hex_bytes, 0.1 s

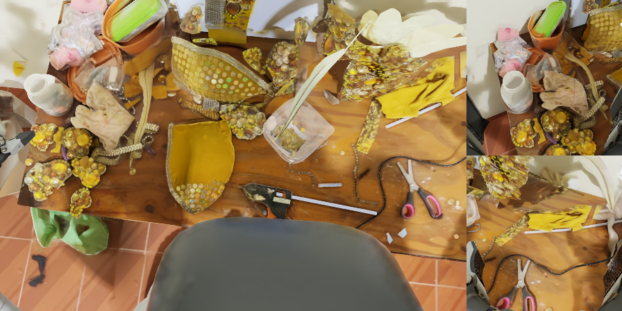R 479 692 129, -28 26 92, 95 -2 30, 121. L -402 680 216, 45 26 85, 88 -1 -47, 121. Camera 944, 0 98 20, 100 0 0

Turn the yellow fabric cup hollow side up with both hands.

7EC7C081B8228147AC53B7E082880A7DA82285753F
